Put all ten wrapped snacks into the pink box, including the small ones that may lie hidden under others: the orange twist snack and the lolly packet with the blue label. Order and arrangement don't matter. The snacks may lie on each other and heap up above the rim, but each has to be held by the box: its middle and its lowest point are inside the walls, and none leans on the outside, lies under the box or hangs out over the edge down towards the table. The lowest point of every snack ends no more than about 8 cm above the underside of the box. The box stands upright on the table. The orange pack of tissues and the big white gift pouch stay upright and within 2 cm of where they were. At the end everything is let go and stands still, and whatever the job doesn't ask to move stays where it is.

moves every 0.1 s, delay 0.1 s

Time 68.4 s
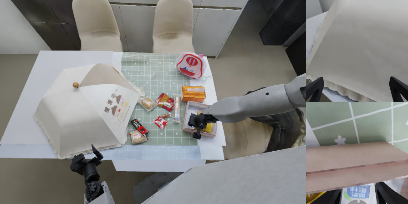C564 R564733318480598506405479524042e643596302 L415697274448535578584500555089e501640148 E468564

R501507498
R501506498
R501503498
hold
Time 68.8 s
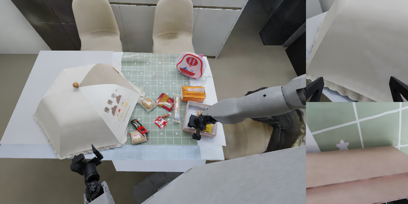C564 R564736317480598505405480524042e642597302 L415697274448535578584500555089e501640148 E468564

hold
hold
R500499501501500500514
R500499501501500500510
R500498500500500500509
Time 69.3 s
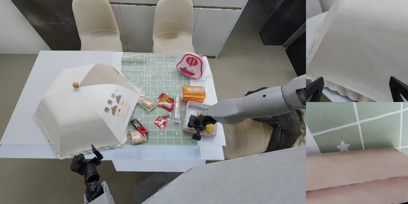C564 R564736317480598505405480524046e642598302 L415697274448535578584500555089e501640148 E468564

hold
hold
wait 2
R500477500
R500454500
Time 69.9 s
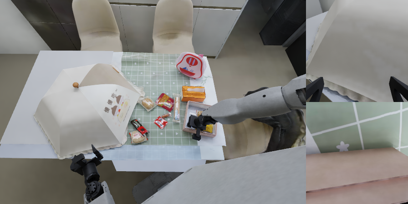C564 R564735316480598505405480523050e643596302 L415697274448535578584500555089e501640148 E468564

R498449503499506500500
R500456511499514498500
R489467516500517497491
R479476512498517497491
